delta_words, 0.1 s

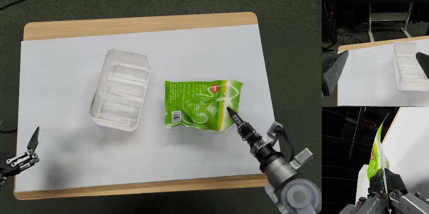R 189 1008 321, -51 23 83, 43 90 2, 6. L -321 837 231, 21 31 93, 98 -2 -21, 88. Camera 1135, 0 95 31, 100 0 0

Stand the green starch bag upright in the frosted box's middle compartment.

R left 31 up 47 away 8 tipaway 5 ccw 6 tipright 6 close 6
